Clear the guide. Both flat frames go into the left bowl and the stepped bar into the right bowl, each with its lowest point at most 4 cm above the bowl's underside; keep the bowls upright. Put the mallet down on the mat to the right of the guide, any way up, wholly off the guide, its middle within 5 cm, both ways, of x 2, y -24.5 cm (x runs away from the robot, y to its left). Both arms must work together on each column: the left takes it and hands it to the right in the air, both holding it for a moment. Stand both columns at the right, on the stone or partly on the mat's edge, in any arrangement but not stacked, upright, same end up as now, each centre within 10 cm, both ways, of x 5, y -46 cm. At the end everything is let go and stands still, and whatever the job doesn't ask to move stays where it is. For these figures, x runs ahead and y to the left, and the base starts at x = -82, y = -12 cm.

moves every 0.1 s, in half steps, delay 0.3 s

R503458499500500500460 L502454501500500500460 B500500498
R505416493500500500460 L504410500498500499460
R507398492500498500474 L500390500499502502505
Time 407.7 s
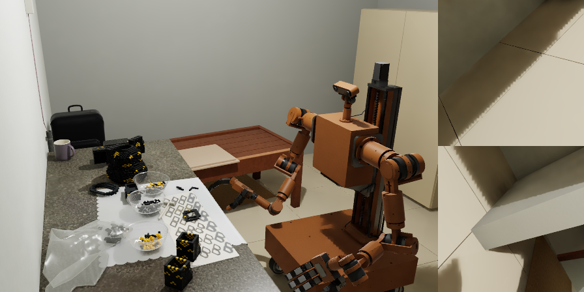C520 R507799815452580465548491413114e617758853 L597810628425529441439504579121e686756646 E500524

R507396494500498500466 L503392503499502502495
R508402495500498500508 L506392502
R507398494 L504392501e473486464
R507400492 L502392501e468482454
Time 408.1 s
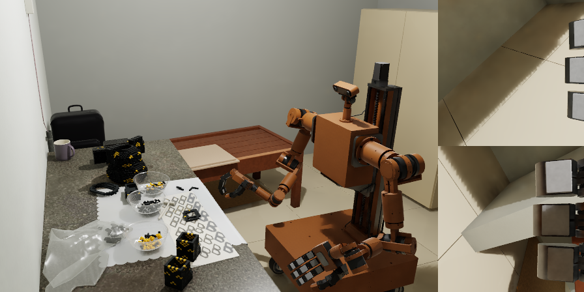C520 R508783814452581465547491412037e621757862 L598793628425530441439504579077e683755644 E500524

R507400492 L502390501
R507400492 L502390501
R507400492 L502390501e439466458
R507400494 L501390503e453458438
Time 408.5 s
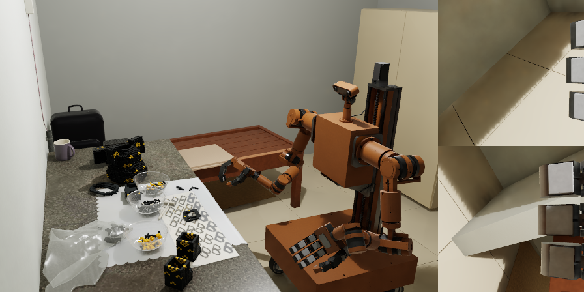C520 R510761813452580465548491413041e624756869 L599770628426530441439504579077e675752638 E500524

R507400492 L501388503
R507400492 L501388503
R507400492 L499388502e449434436
R507398492 L500390500e451426437
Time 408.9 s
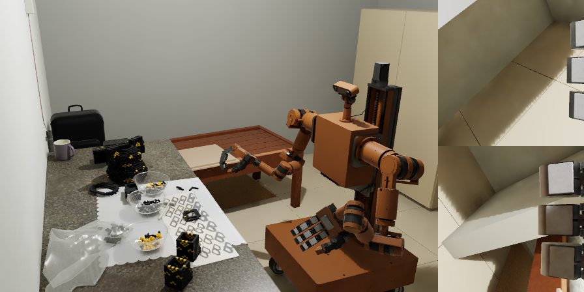C520 R511738813452581466548492413041e625756870 L599744628426531440438504579077e661743628 E500524

R505398491 L499388502
R505398491e525490426 L501388503
R506398489e637454321 L500388504e492402446
R509400493e698382215 L501386503e512394438
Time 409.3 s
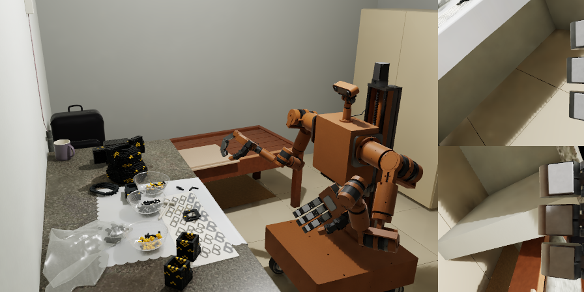C520 R512719812452581466548492413041e627755862 L600724628425530441439504579077e651731618 E500524

R509408499e645340236 L502388501
R506416496505506498500 L502388501
R505446498503502493500 L501432503e529428462
R502436494499500502500 L501434503e541426453
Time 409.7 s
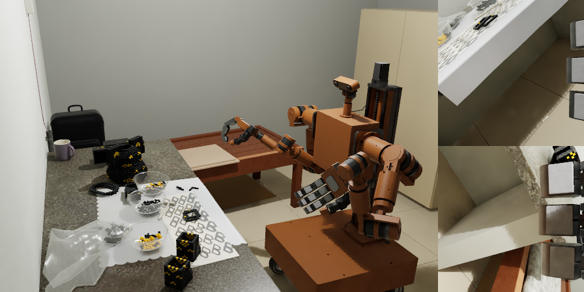C520 R513695811449578464549491413041e649742827 L600699629425529441439504579077e647709607 E500525

R503452497500496496500 L504458500
R504438495501500503500 L500432500
R505450498501498496500 L504456500e533442474
R504436495501502503500 L501432503e532422465
